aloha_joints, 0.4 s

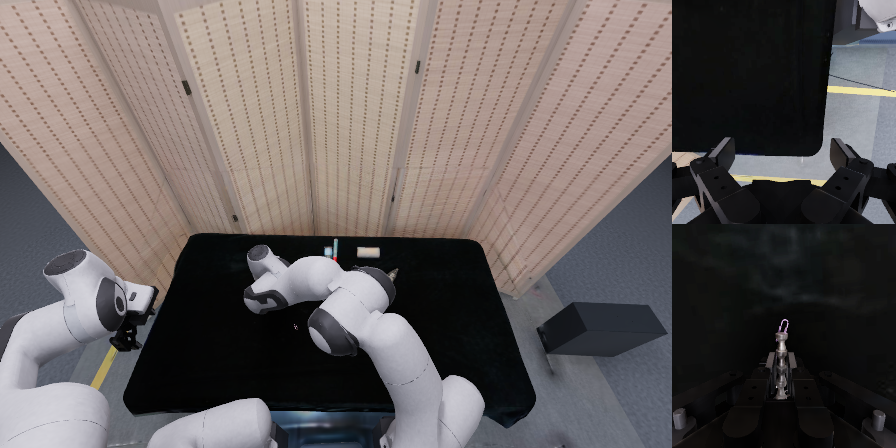R joints 40 43 4 -97 -6 142 9, 496 217 31, 4 1 -100, -12 -99 -1, 10. L joints 15 -41 25 -147 19 108 73, 251 497 338, -2 2 -100, -100 0 2, 85. Camera -70 -21 1140, 65 -2 -76, -3 -100 0
[0.254, -0.711, 0.429, -2.574, 0.323, 1.891, 1.273, 1.00, 0.695, 0.758, 0.067, -1.696, -0.103, 2.481, 0.157, 0.12]

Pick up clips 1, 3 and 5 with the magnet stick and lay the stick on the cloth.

[0.254, -0.711, 0.429, -2.574, 0.323, 1.891, 1.273, 1.00, 0.747, 0.494, 0.086, -2.067, -0.106, 2.570, 0.245, 0.00]
